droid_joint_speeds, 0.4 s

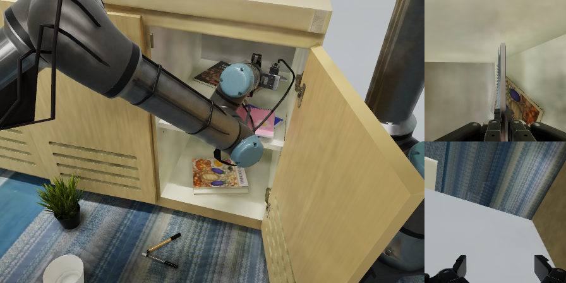R joints 15 -99 91 -91 -64 -71, 364 -852 870, 47 -2 -88, 2 100 -1, 88. L joints 16 -32 73 -190 -47 248, 546 -278 570, 83 -41 -37, -33 17 -93, 9. Camera -326 -4 1006, 77 -13 -63, -11 -99 6

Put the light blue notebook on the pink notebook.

[0.00, 0.00, 0.00, 0.00, 0.00, 0.00, 0.00, -0.29, -0.12, 0.52, -0.37, 0.32, -0.14, 1.00]
